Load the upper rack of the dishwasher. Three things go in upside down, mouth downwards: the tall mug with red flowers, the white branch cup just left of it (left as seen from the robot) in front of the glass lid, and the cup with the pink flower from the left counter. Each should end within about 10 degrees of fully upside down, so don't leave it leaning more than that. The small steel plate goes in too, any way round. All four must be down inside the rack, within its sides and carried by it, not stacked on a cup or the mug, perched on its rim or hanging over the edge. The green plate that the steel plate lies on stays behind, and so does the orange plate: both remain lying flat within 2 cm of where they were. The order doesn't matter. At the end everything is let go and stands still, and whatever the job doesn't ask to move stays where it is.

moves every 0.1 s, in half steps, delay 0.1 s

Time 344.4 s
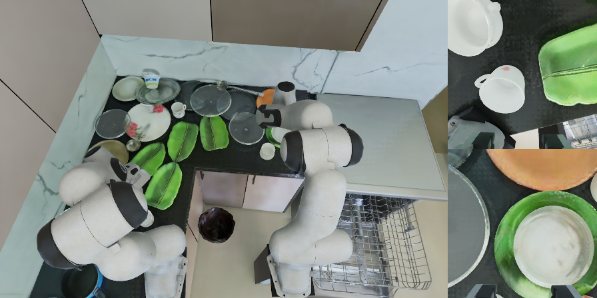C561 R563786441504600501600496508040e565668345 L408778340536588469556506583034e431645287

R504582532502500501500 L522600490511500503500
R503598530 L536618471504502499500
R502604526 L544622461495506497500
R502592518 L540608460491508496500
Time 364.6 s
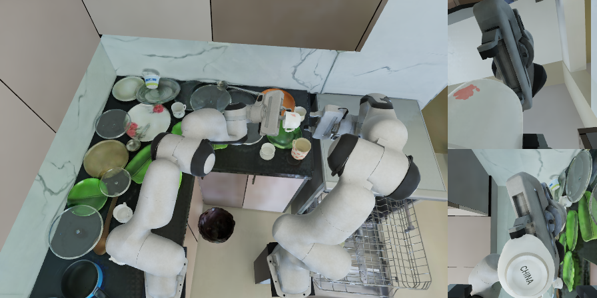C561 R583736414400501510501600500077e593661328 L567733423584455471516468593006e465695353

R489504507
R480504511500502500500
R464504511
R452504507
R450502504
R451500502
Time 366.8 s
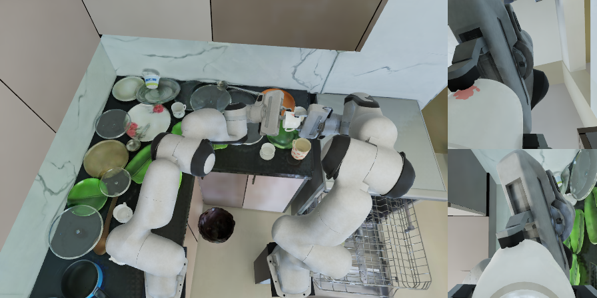C561 R569736415401500510500600500067e588659327 L567733423584455471515468594006e465695353

R496498499
R496498499
R498498499
R498498499
R498498499
R498498499
R498498499
R498498499
R498498499
R495496497 L500502498502502500528
R495496495 L500500498502502500528
R508496490498494500490 L493500496502502500524
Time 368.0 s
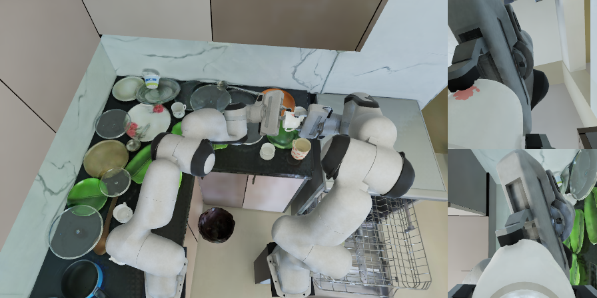C561 R568736415400500509500600500067e588658327 L567733423584455471515468594031e465695353

R529496485498494500490 L486500495
R579504479493498498490 L466500496502504500500
R623512474488500495490 L446500497
R676530470475512483490 L425506497503504503500
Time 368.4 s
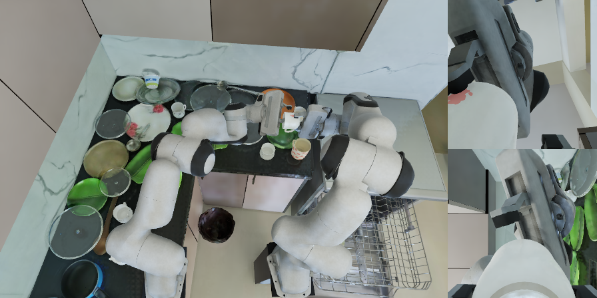C561 R572737413400502508502600499067e589658326 L566733423584455470516468593034e464695354

R713548469463524474490 L413514498504504509500
R730566463453536466490 L415524496505502519500
R733578458447544459490 L424528494505500530500
R725580450445548458490 L444532489508498541500
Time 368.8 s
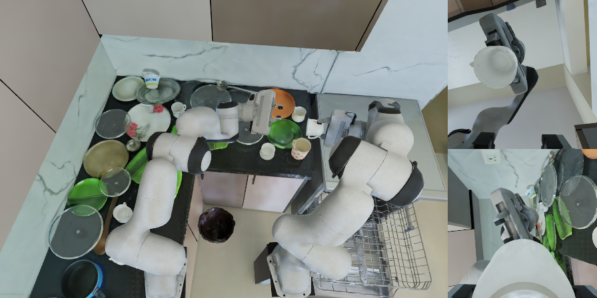C561 R602744407405520523516597480067e594658323 L556737426587461469518467593034e461694354

R715578444444548456490 L460538487510498551500
R707576430444548454490 L476544485513496561500
R702574416443548452490 L484546483514498567500
R691570394443548452490 L489546482514498569500
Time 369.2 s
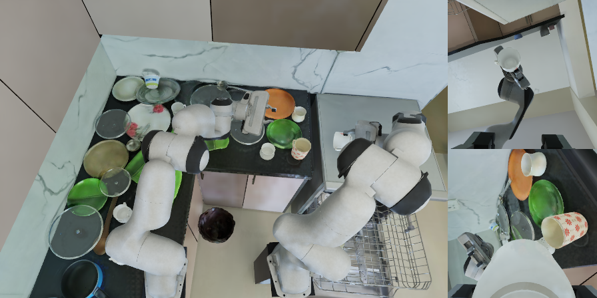C561 R632756398421549537528582450067e597658320 L552745427594486469525465590034e460689352

R680566376443550452490 L491544481515498570500
R658562355446550453490 L489542482514496569500
R638560337446552455490 L488542482514496569500
R612558323448550457490 L485542481514496569500
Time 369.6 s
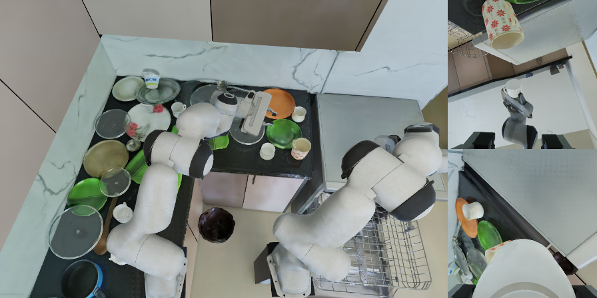C561 R660767376450579536530555422067e597657315 L554754427592525470537468587034e465683346

R593556313451550458490 L483542481514496569500
R578554311453548460490 L485540481514496567500
R569552309455548459490 L485538481514496567500
R562558314460548460490 L485540481515496564500
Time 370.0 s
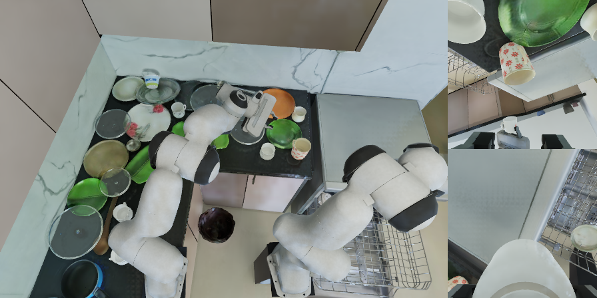C561 R672775352473593526520532408067e596655311 L555760426581552473545473585034e470680341

R559564319462548462490 L486540483515496564500
R551586325467546465490 L486540483515494564500
R545606329467544467490 L486540483513494565500
R533640338468534471490 L486542483513494565500
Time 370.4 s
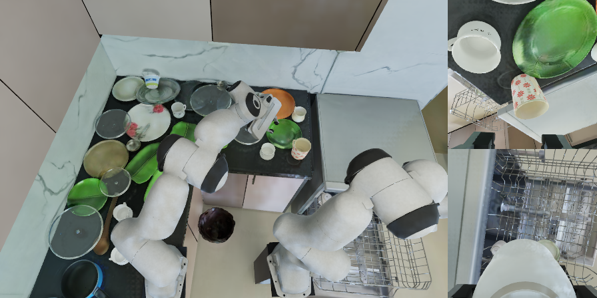C561 R679785327496599515503515401067e599655309 L556767424560577479553481583034e477679336

R523666346468526477490 L486544485513494565500
R506694371468516487490 L487548489515494564500
R493714393472510494490 L490554494515494564500
R482726418477502499490 L494554499516494560500
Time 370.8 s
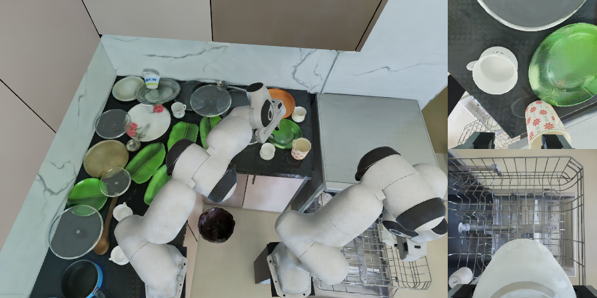C561 R678807307507600501492502400067e612666314 L556772420533593485557492582034e484680331

R483732436482498502490 L495554503516494556500
R484736452491494506490 L496548507514496548500
R487740464496494507490 L494542510510496543500
R494734483504500507490 L493532512508498535500
